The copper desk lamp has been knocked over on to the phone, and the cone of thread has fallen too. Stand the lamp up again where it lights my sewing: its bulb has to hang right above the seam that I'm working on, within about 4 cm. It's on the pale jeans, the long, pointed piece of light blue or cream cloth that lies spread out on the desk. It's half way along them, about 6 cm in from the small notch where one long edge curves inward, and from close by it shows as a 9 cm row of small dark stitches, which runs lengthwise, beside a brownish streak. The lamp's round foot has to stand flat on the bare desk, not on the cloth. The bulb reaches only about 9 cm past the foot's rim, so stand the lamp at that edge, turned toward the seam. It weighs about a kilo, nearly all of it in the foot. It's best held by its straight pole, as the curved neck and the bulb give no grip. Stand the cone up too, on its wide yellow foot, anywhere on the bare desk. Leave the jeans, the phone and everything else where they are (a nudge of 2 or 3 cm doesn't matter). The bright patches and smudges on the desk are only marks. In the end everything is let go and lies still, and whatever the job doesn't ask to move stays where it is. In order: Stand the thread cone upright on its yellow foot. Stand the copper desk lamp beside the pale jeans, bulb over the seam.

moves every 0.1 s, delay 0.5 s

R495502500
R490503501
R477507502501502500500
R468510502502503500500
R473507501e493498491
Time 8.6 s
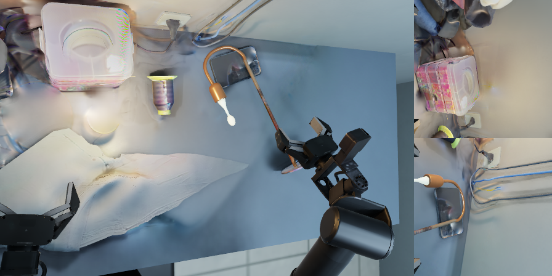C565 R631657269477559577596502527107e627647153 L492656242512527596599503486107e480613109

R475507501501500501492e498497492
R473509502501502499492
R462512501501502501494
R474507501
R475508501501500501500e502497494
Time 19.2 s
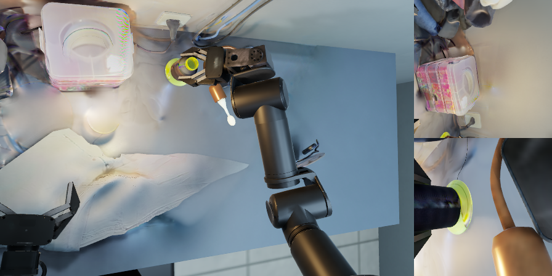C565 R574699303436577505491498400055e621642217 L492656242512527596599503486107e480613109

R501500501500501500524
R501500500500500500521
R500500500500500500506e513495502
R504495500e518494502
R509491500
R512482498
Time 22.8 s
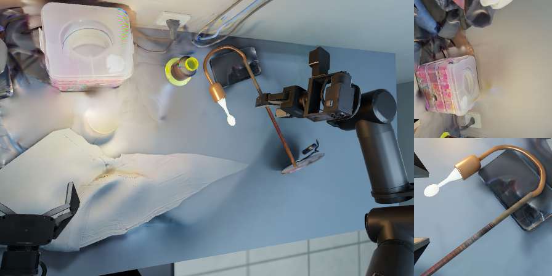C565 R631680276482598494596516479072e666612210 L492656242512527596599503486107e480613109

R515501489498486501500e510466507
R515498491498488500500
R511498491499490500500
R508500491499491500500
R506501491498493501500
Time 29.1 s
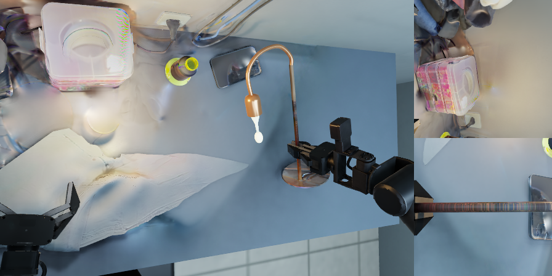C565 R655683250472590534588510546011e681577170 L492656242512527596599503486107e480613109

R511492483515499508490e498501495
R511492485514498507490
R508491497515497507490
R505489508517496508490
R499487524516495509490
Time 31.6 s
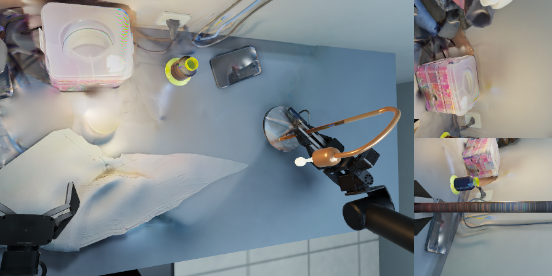C565 R651672265431525567571506571011e679593192 L492656242512527596599503486107e480613109

R501493505e501500495
R502493504
R502495502
R500496502
R500498501
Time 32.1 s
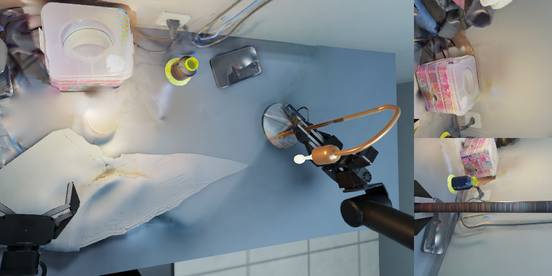C565 R649672267430523567570506571011e679594194 L492656242512527596599503486107e480613109

hold
hold
hold
hold
hold
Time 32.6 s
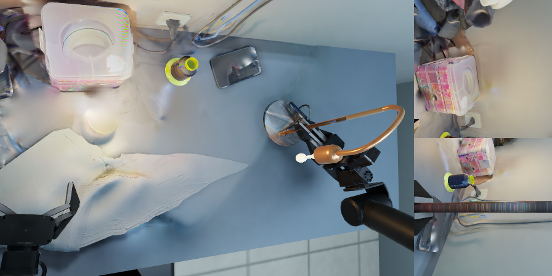C565 R650670268430522568570505571011e679594193 L492656242512527596599503486107e480613109

hold
R492500500500499500490
R484500499
R472499500500498501490
R466500500501497501490
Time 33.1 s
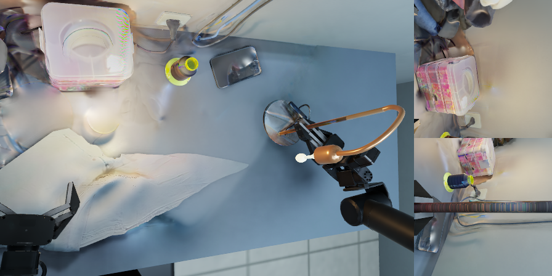C565 R650670268430522568570504571011e679594193 L492656242512527596599503486107e480613109

R469499500501497501490
R468499500501497502490
R465500500501497501490
R460501499501496501490
R474500500500497501490
R475500500500498502490e499504501
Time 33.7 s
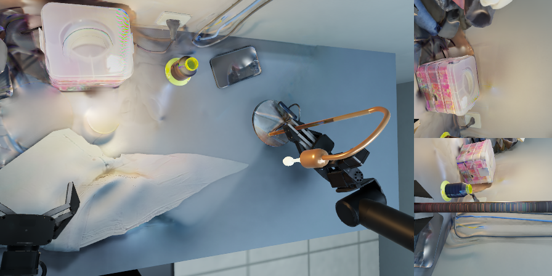C565 R637670266427521565567504574011e678594194 L492656242512527596599503486107e480613109

R469501500501497501490e498506502
R461500497501496502490
R461501498500497502490
R460501497501496502490
R459501497501496502490
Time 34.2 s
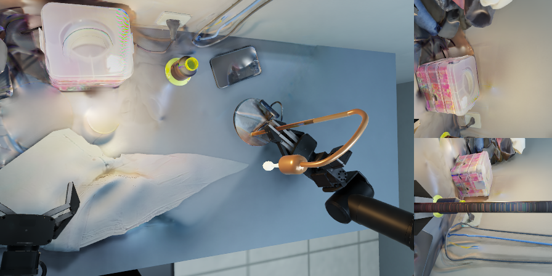C565 R623671266425519563564503576011e677596197 L492656242512527596599503486107e480613109

R473500498
R473500496500497501490
R468502497501497501490
R459500495501495502490
R458500495501496502490e493512508
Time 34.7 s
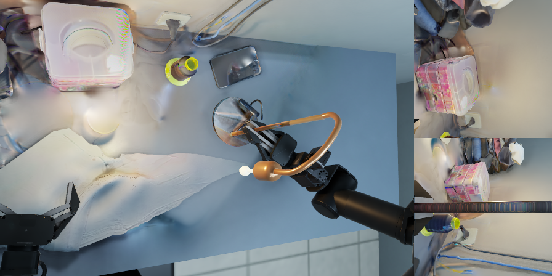C565 R605671265421516559560503580011e675599201 L492656242512527596599503486107e480613109

R460501495501496502490e493513506
R460500494501496502490
R473500495
R473500496500497502490
R467502497501497502490
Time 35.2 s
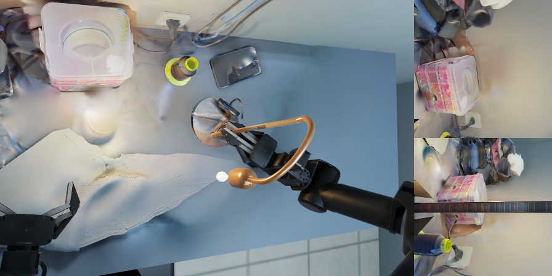C565 R590672263418515555556502583011e672602206 L492656242512527596599503486107e480613109

R459501495501496502490
R460502496501496502490
R461503498501496502490
R459503499501495502490e483519510
R463505502501496502490e483519508
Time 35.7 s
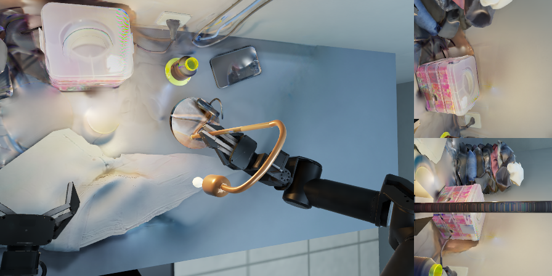C565 R575673261415512551552502586011e668608210 L492656242512527596599503486107e480613109

R469505503501498502490
R473505502
R482503501500498501490
R486502501
R487503502
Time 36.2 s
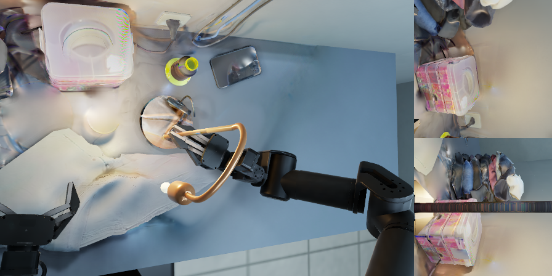C565 R558676261412510546547502588011e660615216 L492656242512527596599503486107e480613109

R486502501
R488502501
R491502501
R492502500
R493502500
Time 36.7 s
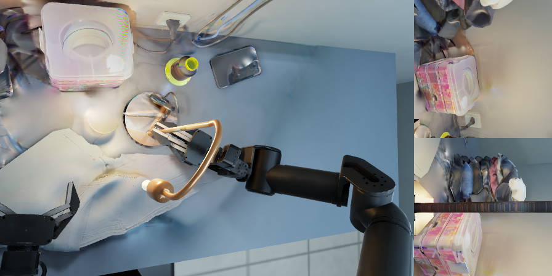C565 R550679262411509545545502589011e655620219 L492656242512527596599503486107e480613109

R494503499501499501490
R495503498
R496504497
R497506496
R497505496
